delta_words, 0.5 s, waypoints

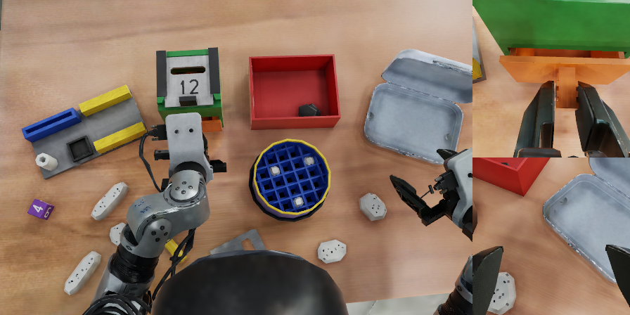R 280 598 139, -38 60 71, 89 2 46, 82. L -71 647 204, -3 64 77, 100 -3 6, 15. Camera 689, 0 97 25, 100 0 0

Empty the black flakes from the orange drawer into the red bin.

R right 0 open 1 L left 1 away 7 tipaway 1 cw 1 close 15
